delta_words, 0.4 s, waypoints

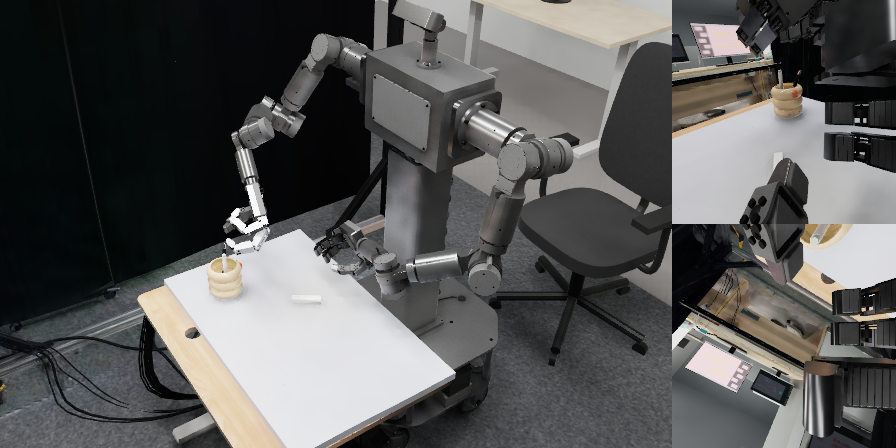R -302 1136 1603, -86 43 -26, -31 -5 95, 41, tips -60 -66 137, -69 -115 136, -45 -132 134, -5 -90 64. L -25 1248 1624, -72 60 -35, -50 -9 86, 29, tips -57 89 122, -59 121 118, -37 148 125, -11 105 33. Camera 1367, 0 56 83, 100 0 0

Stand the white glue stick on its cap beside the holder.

R right 4 up 7 ccw 1 tipleft 1 open 2t500499500i500500500m500500500r500500500 L right 2 down 1 near 5 tipaway 0 open 2t500500500i500499500m500499500r500500499
